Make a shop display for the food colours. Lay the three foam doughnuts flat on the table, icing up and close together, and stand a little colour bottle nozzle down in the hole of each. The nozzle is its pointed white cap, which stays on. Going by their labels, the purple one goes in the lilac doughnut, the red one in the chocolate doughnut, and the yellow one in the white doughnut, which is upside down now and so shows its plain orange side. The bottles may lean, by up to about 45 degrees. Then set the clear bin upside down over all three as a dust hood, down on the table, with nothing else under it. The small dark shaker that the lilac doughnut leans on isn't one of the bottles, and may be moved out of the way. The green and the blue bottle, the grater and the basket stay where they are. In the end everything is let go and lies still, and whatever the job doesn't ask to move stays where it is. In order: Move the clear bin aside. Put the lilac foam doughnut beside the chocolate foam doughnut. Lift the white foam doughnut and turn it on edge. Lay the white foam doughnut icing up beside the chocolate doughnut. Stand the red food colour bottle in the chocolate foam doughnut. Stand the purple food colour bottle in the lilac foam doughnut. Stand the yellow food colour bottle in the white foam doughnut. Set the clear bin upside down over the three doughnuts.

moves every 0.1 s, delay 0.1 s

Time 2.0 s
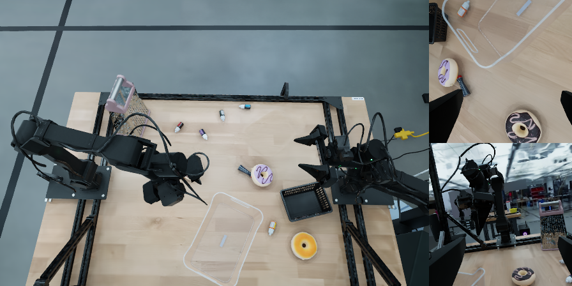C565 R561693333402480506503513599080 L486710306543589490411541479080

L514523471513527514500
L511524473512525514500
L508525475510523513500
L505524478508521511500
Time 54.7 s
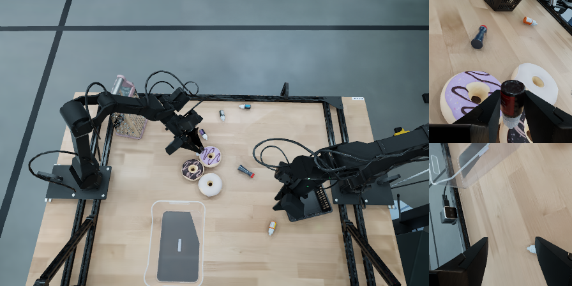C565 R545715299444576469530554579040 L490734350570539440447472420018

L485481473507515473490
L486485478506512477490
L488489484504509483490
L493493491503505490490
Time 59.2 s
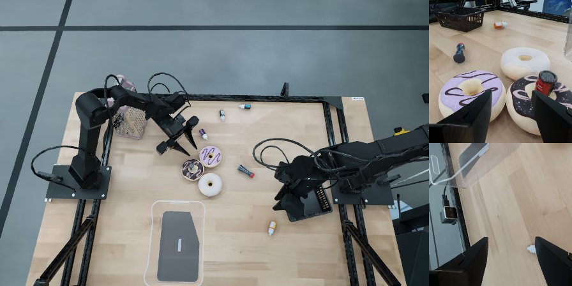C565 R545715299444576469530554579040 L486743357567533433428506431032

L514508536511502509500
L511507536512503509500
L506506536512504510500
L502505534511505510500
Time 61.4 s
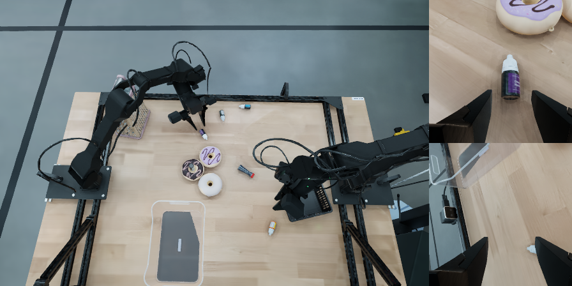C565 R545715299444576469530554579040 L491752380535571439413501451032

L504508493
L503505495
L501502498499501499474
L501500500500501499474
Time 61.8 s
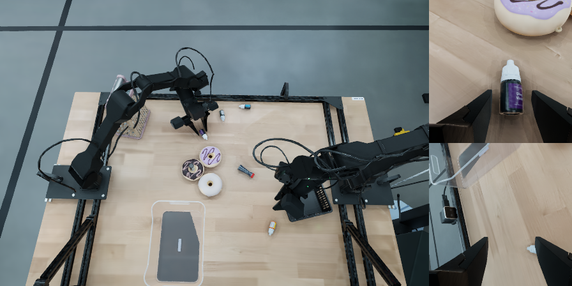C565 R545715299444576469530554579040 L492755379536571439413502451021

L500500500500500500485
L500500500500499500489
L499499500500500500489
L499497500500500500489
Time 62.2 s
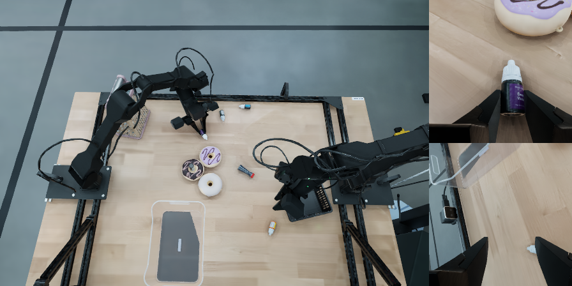C565 R545715299444576469530554579040 L492755378536570439413502451018

L500490500
L500486500
L500485500
L500488500
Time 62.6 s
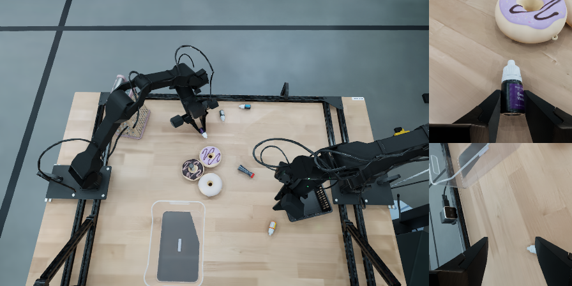C565 R545715299444576469530554579040 L492750379536570439413502451018

L500493500
L500497500
hold
hold
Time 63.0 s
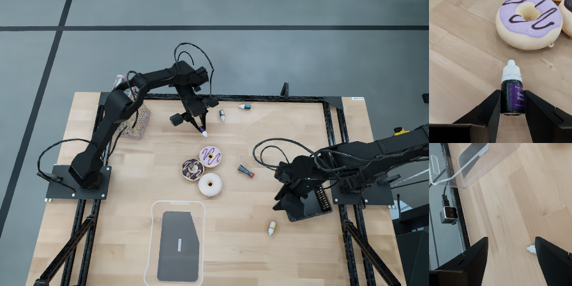C565 R545715299444576469530554579040 L492749379536570439413502451018

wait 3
L500500498502502500490
L502499493509508498490
L505497487519517495490
L507494482527525492490
L509490481534531490490
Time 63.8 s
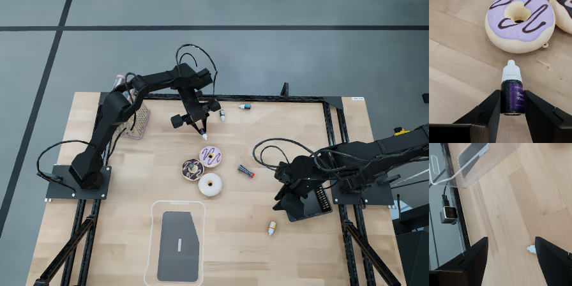C565 R545715299444576469530554579040 L493747373529580448405517472018

L511485479539535488490
L512479479542537487490
L513474478543537488490
L512468479544535488490
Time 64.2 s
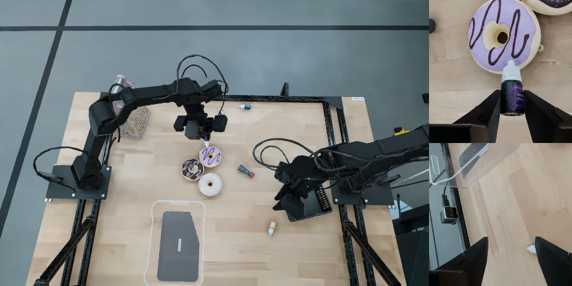C565 R545715299444576469530554579040 L497740364528595483413532536018

L511464479542533488490
L508463480539528489490
L504464482535523491490
L501468485529517492490
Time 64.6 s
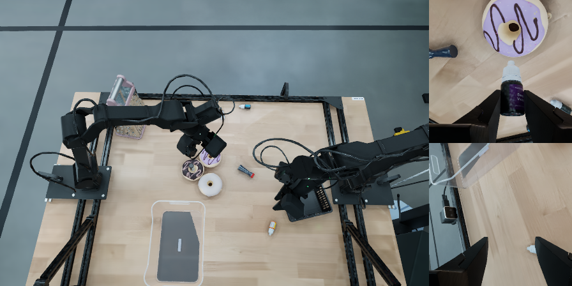C565 R545715299444576469530554579040 L500726355545588518443512581018

L500474489521512494490
L499484493513507496490
L499494497505503499490
hold
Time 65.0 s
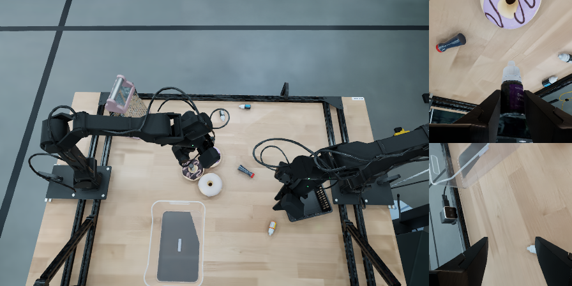C565 R545715299444576469530554579040 L500720352553579529454498589018

hold
hold
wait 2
L500506501500498500490
L501511501500496500490
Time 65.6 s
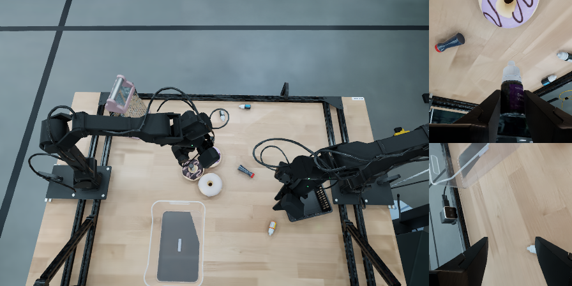C565 R545715299444576469530554579040 L499720352553580529454498589018

L501521500500493500490
L500526501500490500490
L500530501499489500490
L500529500499490500490
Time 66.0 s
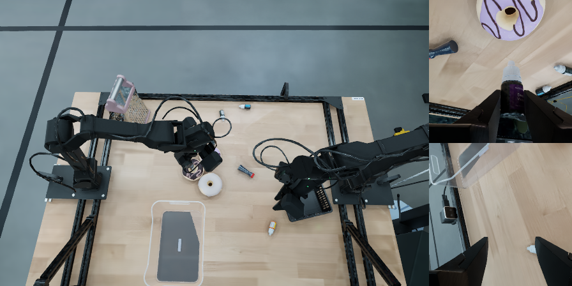C565 R545715299444576469530554579040 L500729352549580535444498583018

L501529500500490500490
L500529501500490500490
L500527500500493500490
L499525500500496500490
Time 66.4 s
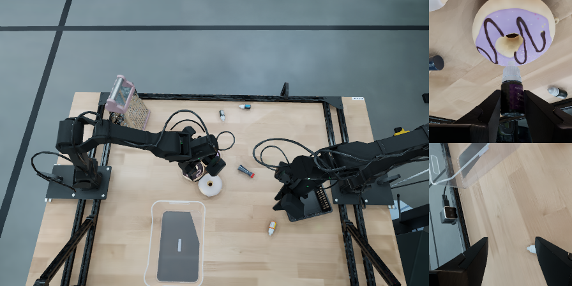C565 R545715299444576469530554579040 L500741352544580541433498575018

L499521499
L498518499
L499512498
L499507499
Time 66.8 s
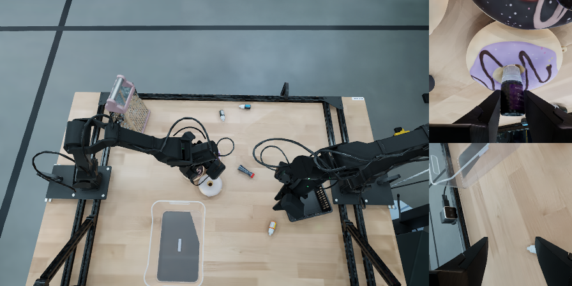C565 R545715299444576469530554579040 L500747352544579542433498574018

L500503499500500500515
L499502500500500500515
L499502500500500500511
hold
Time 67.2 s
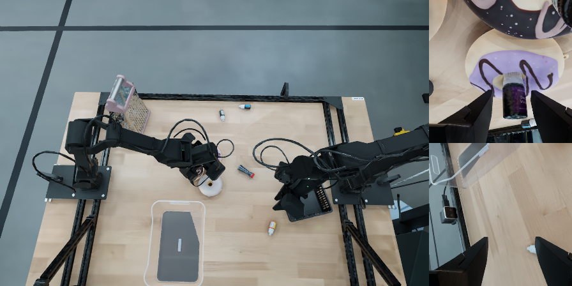C565 R545715299444576469530554579040 L499748352544579542433498574031

L498498498
L497495497
L494489494
L492484493
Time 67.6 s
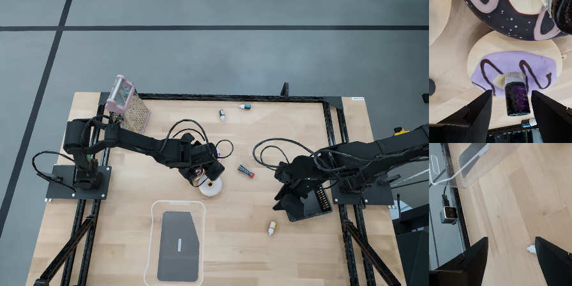C565 R545715299444576469530554579040 L498746351544579542433498574031

L493484493500500500540
L495487495500500500540
L497493497500500500536
L499497500500500500516
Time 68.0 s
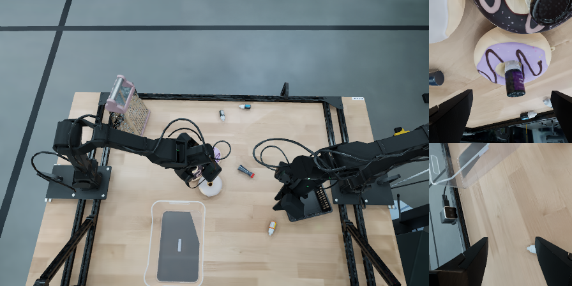C565 R545715299444576469530554579040 L496741348544579542433498574074

L500499500500500500506
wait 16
L501499500500499499500
L500498499499497498500
L499496499497495496500
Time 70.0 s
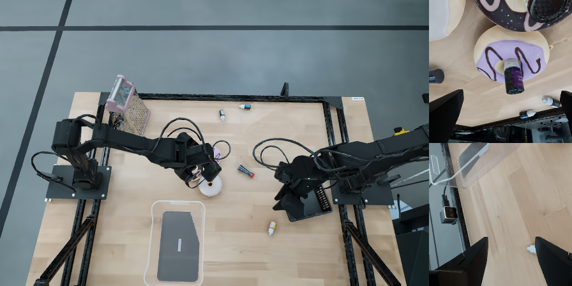C565 R545715299444576469530554579040 L496741348544579542432499573079

L499494498496493495500
L498493497494491493500
L498491496493488491500
L497489495492486489500
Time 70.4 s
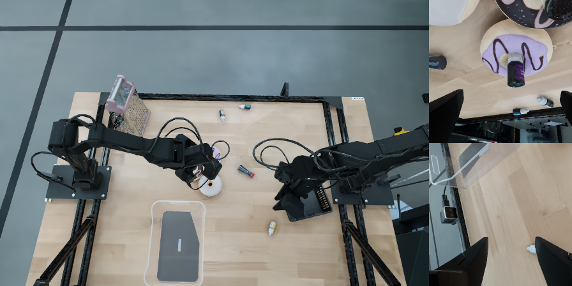C565 R545715299444576469530554579040 L496737347546578542424511564079

L498487494491485488500
L497487495490484487500
L496486495489483486500
L495486495488482486500
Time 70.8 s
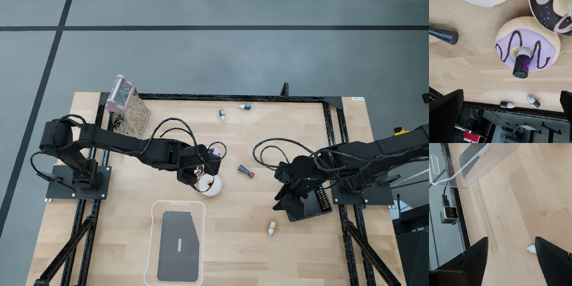C565 R545715299444576469530554579040 L495732345550575543415532542079

L495486494487482485500
L495485493486481484500
L494485493486481484500
L494486494485482484500
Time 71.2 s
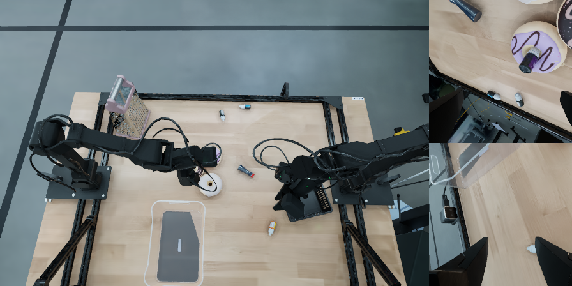C565 R545715299444576469530554579040 L494725343554572544417555511079

L493487494485482484500
L494487495485482484500
L494486494485483485500
L493487495486484486500
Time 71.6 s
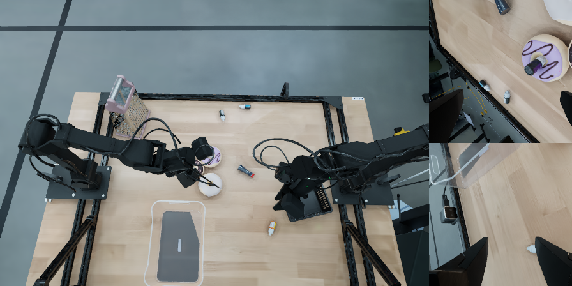C565 R545715299444576469530554579040 L492719341558569543432570479079

L494489495486486487500
L494490495487487487500
L495491496488488488500
L495493496489489490500
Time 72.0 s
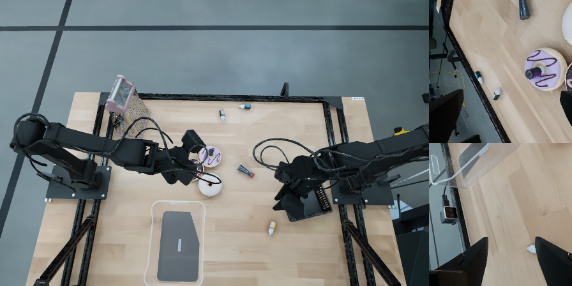C565 R545715299444576469530554579040 L490714339562566543451575455079

L496494497491491492500
L496495498493493493500
L497496499495495495500
L498498500497497497500
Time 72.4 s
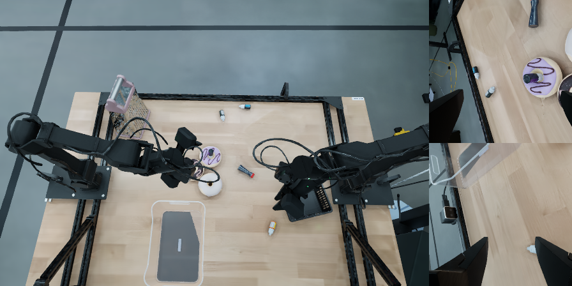C565 R545715299444576469530554579040 L489711338563564543464574442079

hold
hold
hold
hold
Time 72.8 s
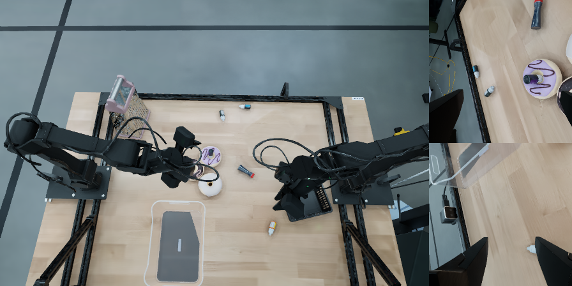C565 R545715299444577469530554579040 L488711339564564543466573441079

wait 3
R500501500499500499500
R500504500498502497500
R500507499496506494500
R500510497493509490500
R499512497491511488500
R500515497490513485500
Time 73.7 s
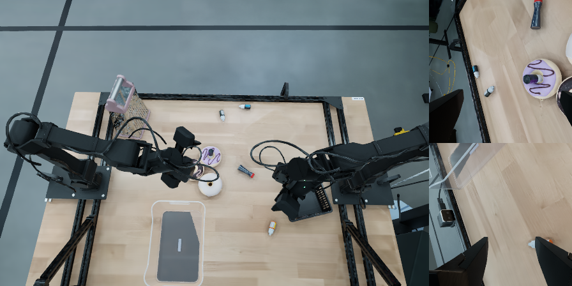C565 R545719299449580468545556570040 L488711339564564543466573441079

R501517496490516483500
R501518496490518481500
R501520496489520480500
R502521497490521479500
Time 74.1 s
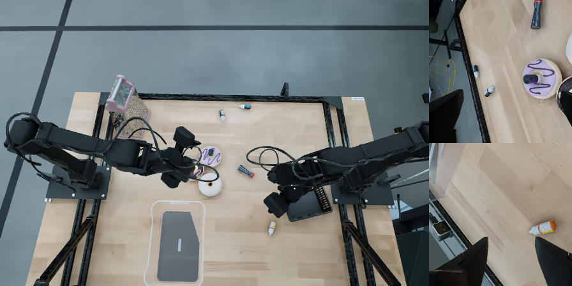C565 R546727298462587467572550548040 L488711339564564543466573441079

R503522496490523477500
R504522496491524477500
R505521496492524477500
R504520497494524478500
